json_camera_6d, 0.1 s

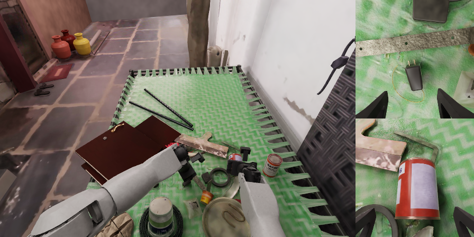R 312 237 899, 11 2 99, 99 11 -11, 89. L 48 284 884, 21 65 73, 45 60 -66, 56. Base. Camera 886, 0 -74 -68
{"right": {"position": [0.312, 0.237, 0.899], "rotation": [0.116, -0.993, 0.003, 0.987, 0.115, -0.111], "gripper": 0.089}, "left": {"position": [0.048, 0.284, 0.884], "rotation": [0.866, -0.472, 0.167, 0.454, 0.598, -0.661], "gripper": 0.056}, "base": [0.000, 0.000, 0.000]}

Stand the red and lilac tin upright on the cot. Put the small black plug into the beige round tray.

{"right": {"position": [0.313, 0.239, 0.900], "rotation": [0.116, -0.993, 0.007, 0.987, 0.115, -0.115], "gripper": 0.090}, "left": {"position": [0.047, 0.281, 0.886], "rotation": [0.863, -0.476, 0.167, 0.459, 0.603, -0.653], "gripper": 0.055}, "base": [0.000, 0.000, -0.001]}
